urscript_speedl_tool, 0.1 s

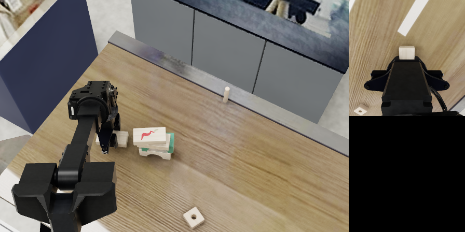R -118 808 420, 0 100 2, 10 -2 99, 27. Camera 841, 0 87 50, 100 0 0

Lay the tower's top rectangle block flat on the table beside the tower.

speedl(in_tool([0.000, 0.000, 0.000, 0.00, 0.00, 0.00]), a=5)
rq_move(158)
